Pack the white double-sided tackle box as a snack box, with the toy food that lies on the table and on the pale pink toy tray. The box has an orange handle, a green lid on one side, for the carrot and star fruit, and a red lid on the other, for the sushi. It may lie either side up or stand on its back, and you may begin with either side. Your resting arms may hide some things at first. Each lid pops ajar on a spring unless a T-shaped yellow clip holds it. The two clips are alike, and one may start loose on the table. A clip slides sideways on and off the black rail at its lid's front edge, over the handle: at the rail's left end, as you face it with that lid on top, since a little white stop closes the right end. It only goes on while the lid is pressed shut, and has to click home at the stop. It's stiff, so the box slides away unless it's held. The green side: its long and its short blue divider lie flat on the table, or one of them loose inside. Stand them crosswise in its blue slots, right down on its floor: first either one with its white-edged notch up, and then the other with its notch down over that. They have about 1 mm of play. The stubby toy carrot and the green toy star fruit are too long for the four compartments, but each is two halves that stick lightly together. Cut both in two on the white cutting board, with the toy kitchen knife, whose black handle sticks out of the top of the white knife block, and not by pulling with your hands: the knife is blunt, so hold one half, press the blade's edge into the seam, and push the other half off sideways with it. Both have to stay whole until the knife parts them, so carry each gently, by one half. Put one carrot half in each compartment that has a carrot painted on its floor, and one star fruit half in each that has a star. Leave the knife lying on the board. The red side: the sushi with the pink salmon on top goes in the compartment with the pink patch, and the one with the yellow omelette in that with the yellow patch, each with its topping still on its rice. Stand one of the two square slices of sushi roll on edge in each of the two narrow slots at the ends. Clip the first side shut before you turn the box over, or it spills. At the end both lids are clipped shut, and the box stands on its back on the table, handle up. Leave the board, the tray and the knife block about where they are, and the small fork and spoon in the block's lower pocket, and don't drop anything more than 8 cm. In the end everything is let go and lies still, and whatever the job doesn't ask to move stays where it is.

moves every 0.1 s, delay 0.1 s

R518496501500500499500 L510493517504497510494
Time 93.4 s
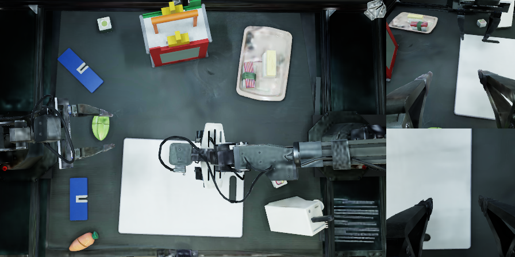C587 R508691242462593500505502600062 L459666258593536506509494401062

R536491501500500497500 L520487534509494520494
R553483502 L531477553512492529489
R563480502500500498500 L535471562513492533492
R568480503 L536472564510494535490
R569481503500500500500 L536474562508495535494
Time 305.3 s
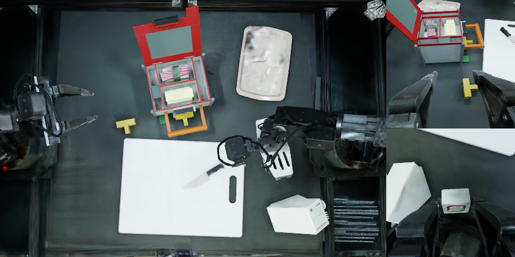C587 R556689236504588453487547587036 L447672273589542517518501402048

R457459541485517549490
R455466546492515547490
R454470551497515545490
R453479559501516542490
R453487564504517539490
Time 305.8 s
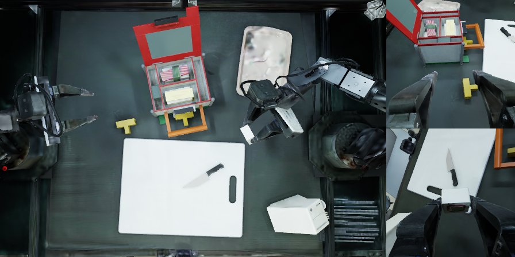C587 R537674256438558447468542585036 L447672273589542517518501402048

R452496568509518534490
R452502569512518531490
R456506562515517525490
R460506558516516520490
R474509539510511512490
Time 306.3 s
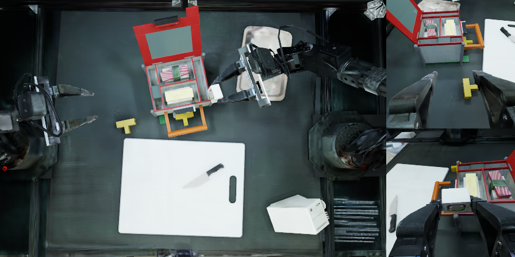C587 R518676283408528473475509596036 L447672273589542517518501402048

R485513521504506507490
R493508509501503504490
R495500504500501503490
R497496503
R497495502
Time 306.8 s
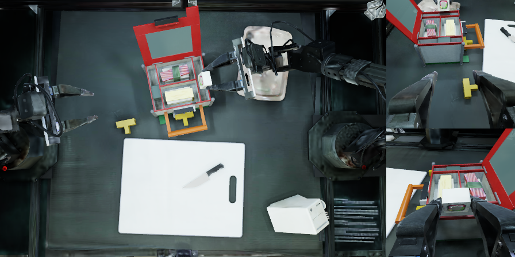C587 R514681290404523482482501598036 L447672273589542517518501402048

R497494502
R497494502
R498495502
R498497501
R499498501
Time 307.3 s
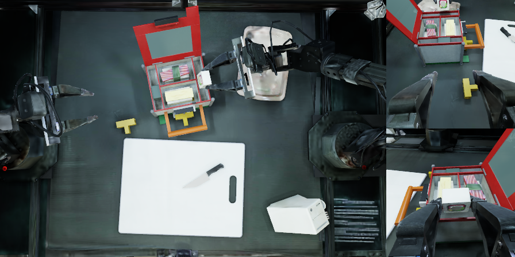C587 R514680290404522482482501598036 L447672273589542517518501402048

hold
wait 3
R501503500
R501505500
R501507500
R501508500
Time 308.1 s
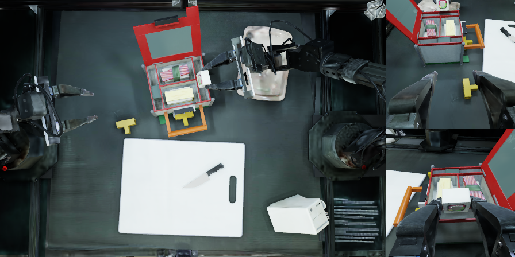C587 R513681291404521482482500598036 L447672273589542517518501402048

R501508500
R502508500
R502507499
R502504499
R504502499
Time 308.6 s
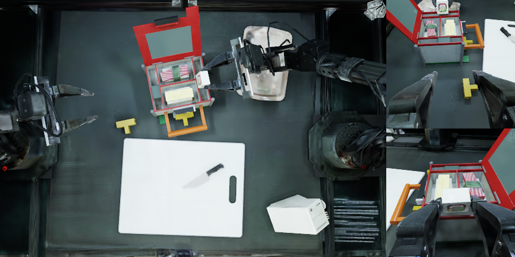C587 R513683291404521482482500598036 L447672273589542517518501402048

R505502500
R507502500
R508502501
R508503501
R507504501500501497490
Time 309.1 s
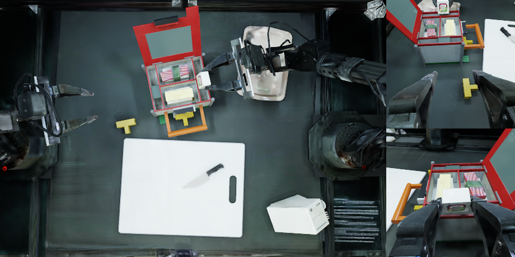C587 R513683291404521482481500598036 L447672273589542517518501402048

R505505500500501496490
R504505500501501496490
R503505500501501495490
R503505500501501494490
R502506500501500492490
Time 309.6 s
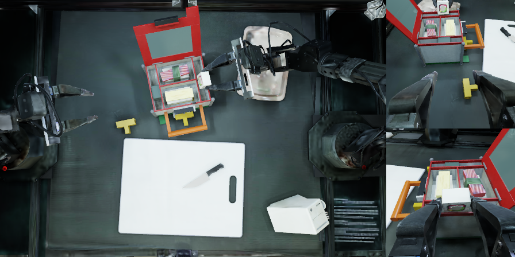C587 R514684291405525483482500598036 L447672273589542517518501402048

R501507501501500491490
R501506501502500491490
R500504501503501491490
R500504501503501491490
R500503501503501491490
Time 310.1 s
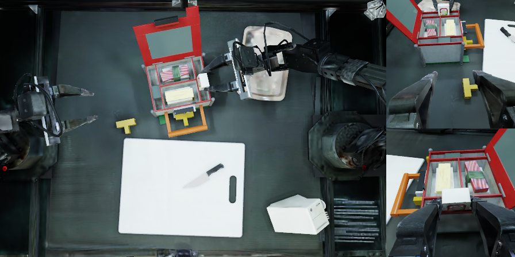C587 R513687290408536483482501598036 L447672273589542517518501402048

R500501502502501494490
R501499502502500497490
R501497503
R501498502
R501497503
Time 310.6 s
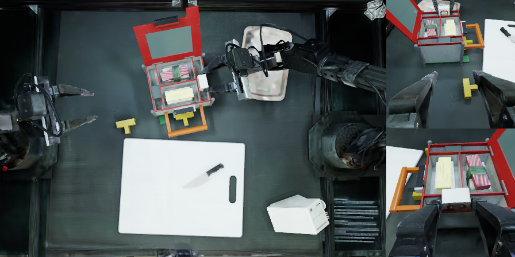C587 R513688290411543483481501598036 L447672273589542517518501402048

R501498502
R501498502
R501498502
R501499502
hold
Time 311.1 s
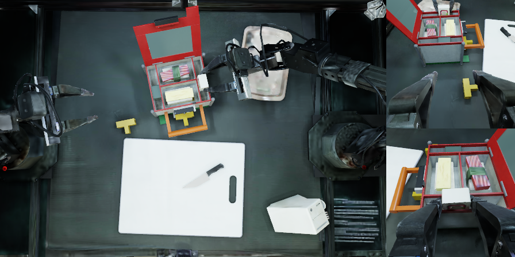C587 R513688290411543483481500598036 L447672273589542517518501402048

hold
R500500501500501500514 L503506497510504500500
R500500501500501500513 L507512493519508501500
R500500501499501500509 L509520488526512507500
L508525487528512511500
L508526487530514517495
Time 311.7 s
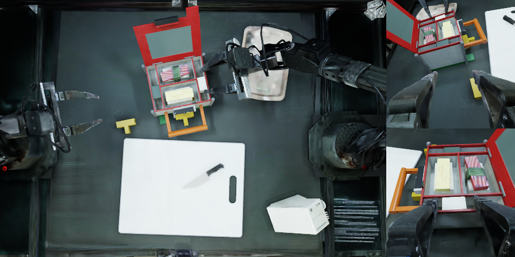C587 R513687291411543484482500598047 L450674271590540518507528404048

L507529488530514521495
R507489501 L507522492527512520500
R507489501 L504514493519510518500
R513481502 L505515494520510522500
R515472501501498500500 L506519490522512530500
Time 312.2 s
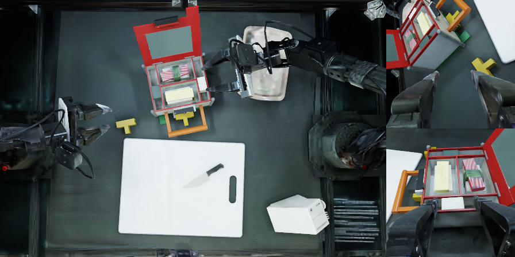C587 R515684291411543484483501598047 L452684267579557521474563427043

R517461503501497501500 L509520487526516536500
R511445505502493501495 L508520487522517541495
R503430508503489500495 L508519488519517544495
R498425512506488496492 L507519488511516547500
R496425514509488493495 L508518486506516548500
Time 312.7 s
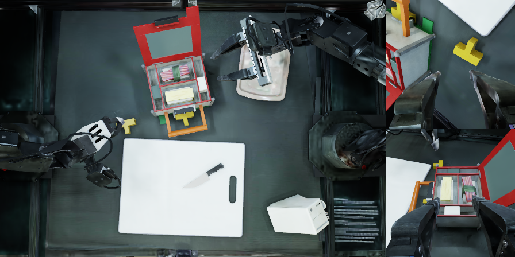C587 R519658294414544475473501596041 L456695262535588532416544469039

R493436525510491487493 L507516487498513542500
R492448535509495483495 L505513489493510535500
R488474554506502477493 L504505495493504520500
R484491567505507474500 L502500498496500507500
R485516562503511471500 L502497500
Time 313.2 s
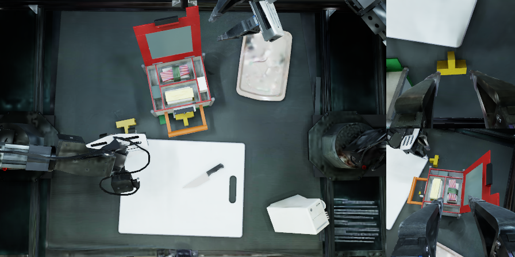C587 R516639309428565475468501595032 L457702258495597525402500482039

R488532550501513469500 L502495501
R490525526501508480500 L502495502
R492510508502502491500 L503495502
R495499501 L502496502
R496498499 L501496502
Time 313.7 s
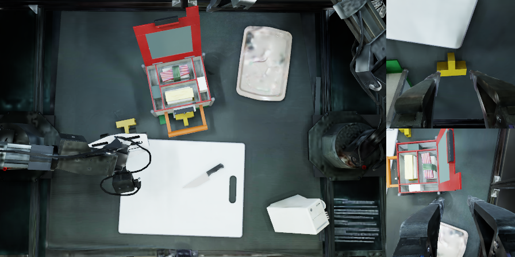C587 R514648325450585483482510598031 L458702257494597524402499482039

R496499499 L501497501
R496498499
R496499499
R497499498
R498499499
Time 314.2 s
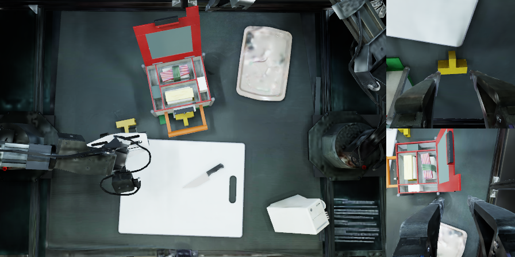C587 R513647324450585483482509598031 L458701258495597524402500482039

hold
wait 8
R495510498 L500512504
R488522496 L500524509
R485528494 L498530511
R485528493 L495530510
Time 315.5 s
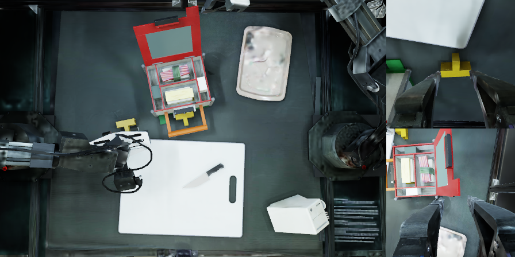C587 R510651324449585484483508598031 L459704259497597524402501482039

R491520495 L495524507
R497512497 L495520505
R504503483500500500489 L495513503
R508498467501500500489 L494509501
R510492456509499502494 L494506501
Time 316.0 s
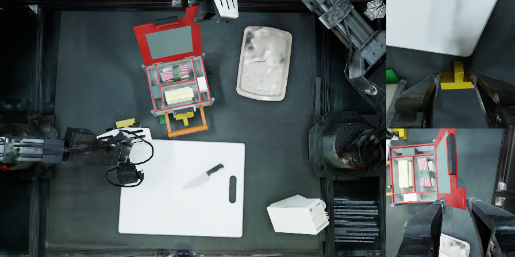C587 R508657321450585484483508598024 L459711261497597524402501483039

R508492450516498503500 L495505501
R509499452525499504500 L495505500
R510505453531499505500 L495506501
R511513456534499506500 L496504501501500502461
R511517458535498506500 L498502500500500501461
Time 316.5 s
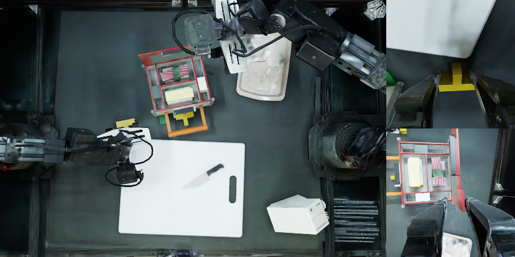C587 R511655301445583512483476596021 L458712262496597525402500482032

R510524461532495504500 L499501500500500501475
R509528462528492501500 L499500500500500500489
R508533468525491498500 L499501500500500500489
R508536472524491496500 L499500500500500500489
R507539475524491494500
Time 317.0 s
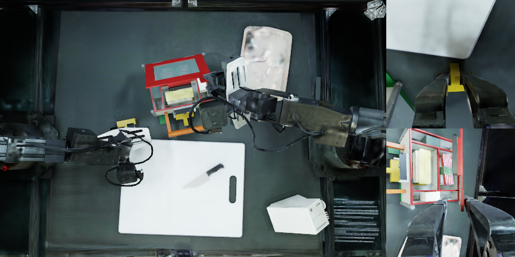C587 R514665284441569541482439577021 L458713262496597525402500482011

R506541478525492493500
R505543484524493492500
R505543489523494492500
R505539494520496493500
R504535497519497494500
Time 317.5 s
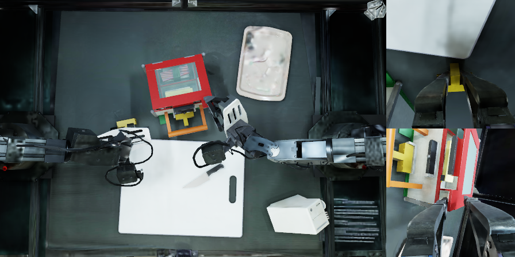C587 R515680275441558557472420553021 L458713262496597525402500482011

R504522499513497495500
R504512501507498497500
R505507502503500498500
R504506502
R504506502
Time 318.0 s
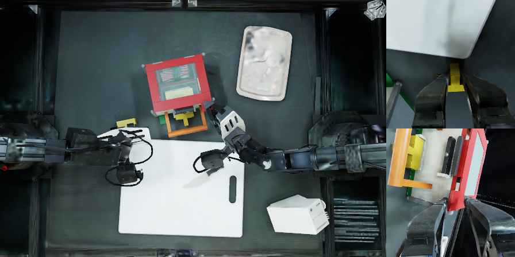C587 R515686274441552562468415542021 L458713262496597525402500482011

R504506502
R504505501
R503503501
hold
hold
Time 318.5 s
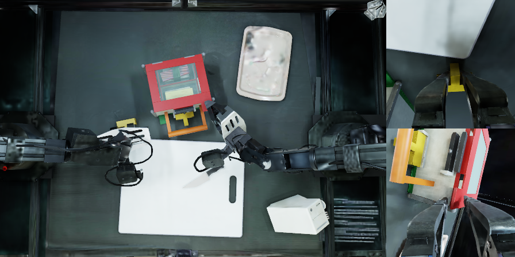C587 R516687275442552563467415541021 L458713262496597525402500482011

hold
R508493492 L500485500
R516485484 L498471500
R516473483496503499500 L485456497500502497490
R512466486492506497500 L473448493500504494490
R504460497483509496500 L478454490500506494490
R498455502477511496500 L489464488499506496490
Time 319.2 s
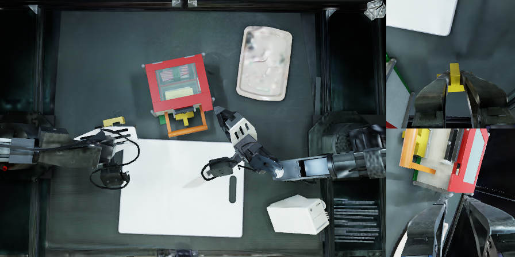C587 R522680269448558562463419545021 L451699261498597525402503483011

R492456508471510498491 L522480491500504501490
R489459512469508498491 L550489493500501504490
R480468517467503500491 L572494497500498503490
R474475521467500501495 L578496501500497501490
R472492521466496503500 L566498506
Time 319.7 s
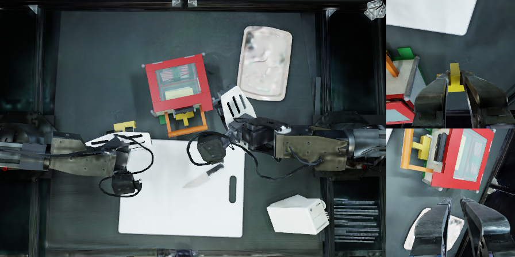C587 R519666273459584536460448576009 L464692258495597525401499484011

R474506519466493504500 L553499508
R478517514465492508500 L539499508
R480523510465492511500 L531498508
R484527507468494514493 L524496507
R486529507471497516493 L520495506
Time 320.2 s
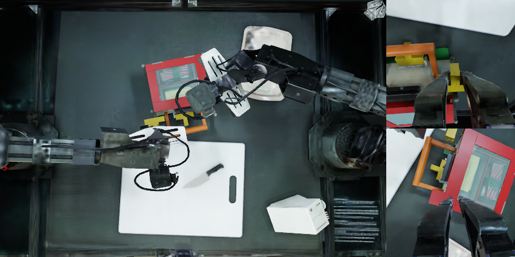C587 R511675279453587485449488585004 L482694261494597525402498483011

R491527504481500511500 L514494504
R494523504489503507500 L509495502
R495516502496503504500 L508494500
R497512503498502503500 L507495500
R498510503 L507494500
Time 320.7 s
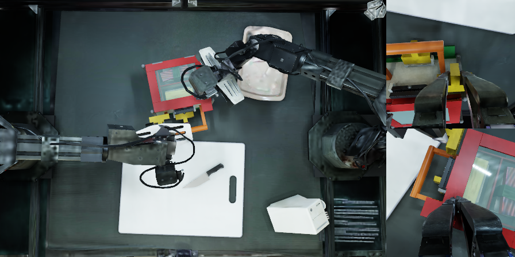C587 R508687280444576466448501586000 L484694262494597525402498482011

R499510503 L507494500
R500508504 L505495500
R501508504 L503497500
R501507504 L501499501
R501507504 L501499501
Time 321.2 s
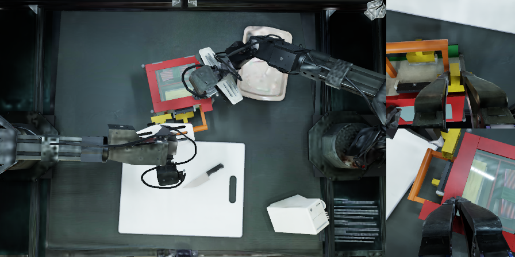C587 R507687280442574466449500586000 L486693262496597525401500483011

R501508504
R501507504
R501507504
R501507504
R501507504 L501500501
R501507504 L501500502
R501507504 L501501503
R501507504 L501501503500499500490
R501507504 L501502503
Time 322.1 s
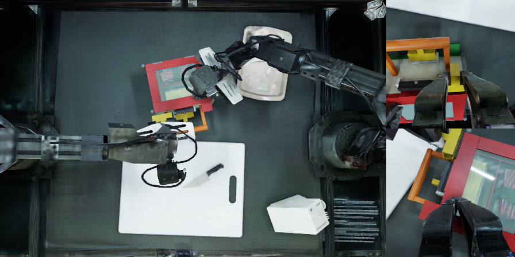C587 R507687280442574466449500586000 L486693263496597525401500483011

R501507504 L501502503
R502508503 L501502502
R502508503
R501507504
R501507504
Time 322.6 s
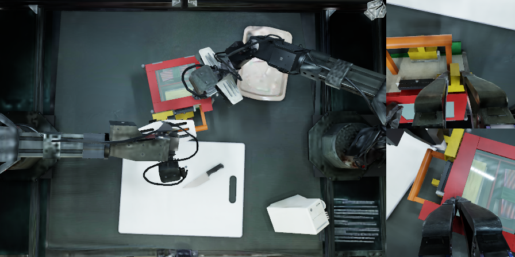C587 R507687280442574466449500586000 L487693264496597525402500482011

R501507504
R501507504 L501501501
R502507503 L502500500
R501507504 L502500500
R501507504 L502500500
R501507504 L502500500
R501507504 L502500501
R501507504 L502500501
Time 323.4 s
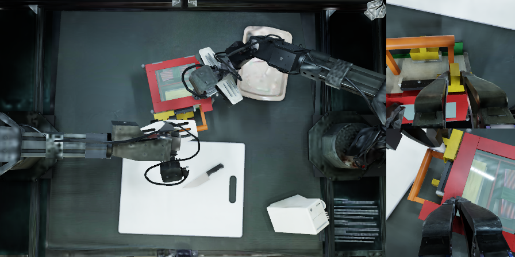C587 R507687280442574466449500586000 L488693264496597525402500482011

R501507504 L503500501
R501507504 L504500501
R502508504 L506500501
R501507504 L506500501
R501507504 L507500501
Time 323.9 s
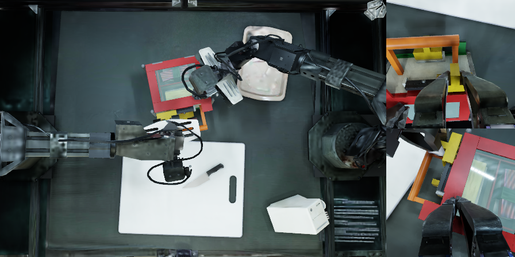C587 R507687280442574466449500586000 L489693265496597525402500482011

R501507504 L508500501
R502508504 L507500501
R501507504 L507499502
R501507504 L508499502
R501507504 L506500501
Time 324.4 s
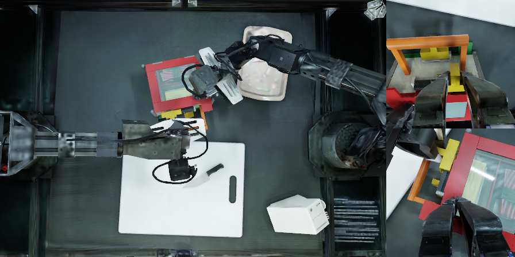C587 R507687280442574466449500586000 L493693265496597525402500483011

R501507504 L507499501
R502508504 L507499501
R501507504 L507499501
R501507504 L507499502
R501507504 L508500502
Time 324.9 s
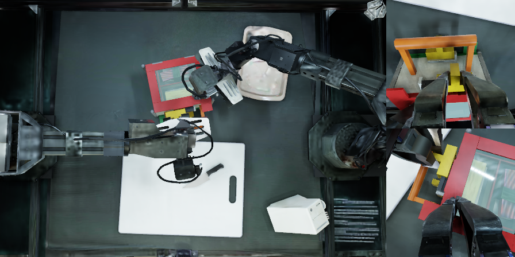C587 R507687280442574466449500586000 L495693266495597525402499482011

R502507503 L508500502
R501507504 L508499502
R501507504 L508499502
R502507503 L506499502
R501507504 L506499501
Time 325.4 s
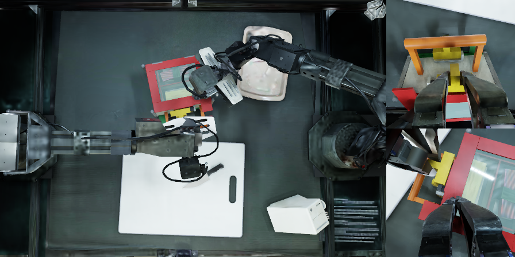C587 R507687280442574466449500586000 L499693266495597525402499482011

R501507504 L506499502
R501507504 L507499503
R501507504 L507499502
R502508504 L507499502
R501507504 L507498502
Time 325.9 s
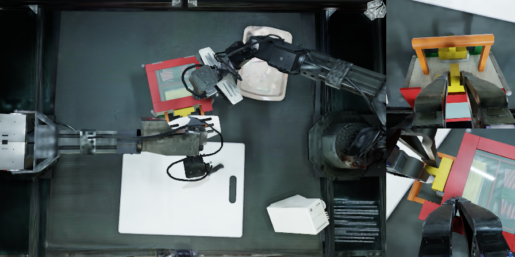C587 R507687280442574466449500586000 L501693267495597525402499482011

R501507504 L507499502
R501507504 L500500500500500500490
R501507504
R502508504
R501507504
R502497504 L500501500500500500521
R501487504 L501500500500500500521
